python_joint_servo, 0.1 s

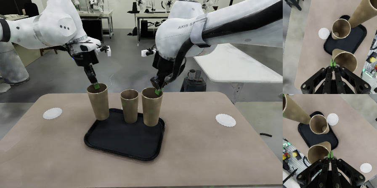R joints 26 -7 4 -120 8 123 -15, 474 -109 211, 10 19 -98, 69 -72 -7, 5. L joints -32 -1 12 -110 -12 114 56, 527 169 210, 0 -22 -98, -94 -33 7, 5. Camera -85 -31 577, 83 -1 -56, -1 -100 0
right.servo_j([0.446, -0.129, 0.076, -2.091, 0.136, 2.141, -0.269])
right.gripper.move(0.005)
left.servo_j([-0.561, -0.009, 0.210, -1.921, -0.208, 1.993, 0.974])
left.gripper.move(0.005)

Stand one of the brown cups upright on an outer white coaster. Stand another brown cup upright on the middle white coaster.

right.servo_j([0.443, -0.134, 0.070, -2.096, 0.139, 2.140, -0.279])
right.gripper.move(0.000)
left.gripper.move(0.000)
